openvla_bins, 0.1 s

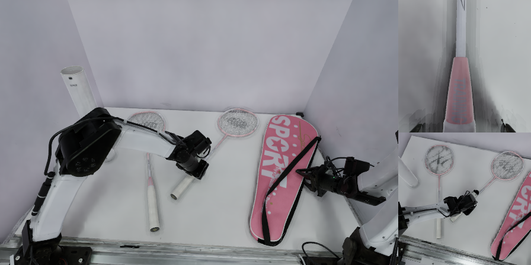R 394 164 796, -52 -9 85, -33 -89 -30, 26. L -9 149 818, 24 41 88, 84 37 -40, 59. Camera 670, 2 -75 -66

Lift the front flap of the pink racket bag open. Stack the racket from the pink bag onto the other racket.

128 128 128 128 128 128 70 128 128 128 128 128 128 164
